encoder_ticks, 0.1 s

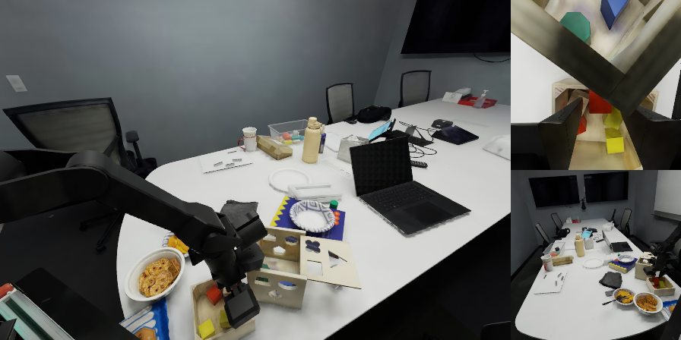R joints -35 119 64 -25 1 5, 308 -216 71, 13 -11 -99, -64 -77 0, 43. Camera 107 -373 567, 77 37 -52, 42 -91 -3
1655,3404,2774,1763,2059,2104,43

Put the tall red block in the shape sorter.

1655,3416,2768,1781,2059,2104,14
